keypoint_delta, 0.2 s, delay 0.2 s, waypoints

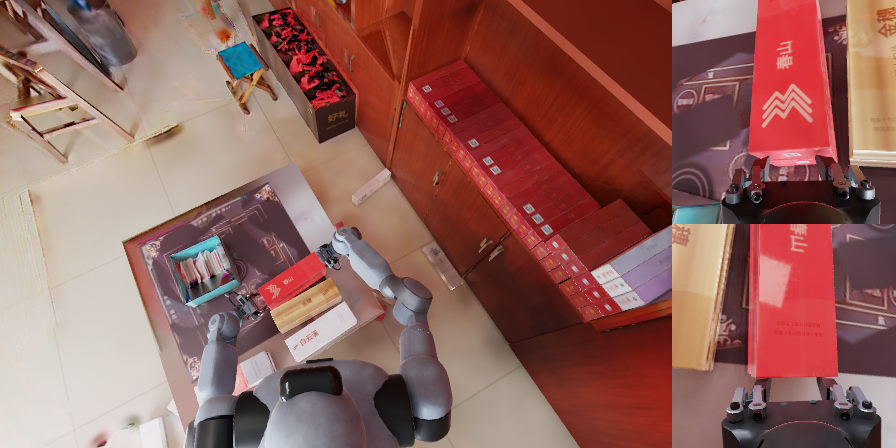R -94 1506 514, -36 93 8, -56 -29 78, 52. L -335 1508 343, 23 84 49, 57 29 -77, 53. Camera 1581, -2 91 41, 100 2 0

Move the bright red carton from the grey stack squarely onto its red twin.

R513499509491497499497499493 L487499491503496504510499498
